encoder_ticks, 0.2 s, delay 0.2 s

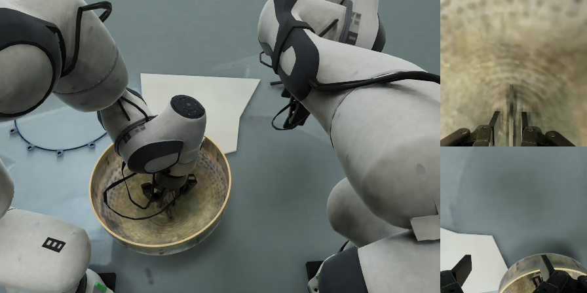R joints -24 -49 37 -158 41 111 82, 319 -180 267, 2 18 -98, -100 9 0, 86. L joints -15 6 -26 -161 20 154 -78, 234 111 25, -7 21 -98, 30 -93 -22, 30. Camera -227 7 923, 57 -4 -82, -6 -100 1
1779,1486,2472,252,2520,3313,2977,86,1872,2119,1752,214,2274,3804,1155,30

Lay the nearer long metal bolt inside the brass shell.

1779,1486,2472,252,2520,3313,2977,87,1868,1966,1706,197,2074,3698,1305,41
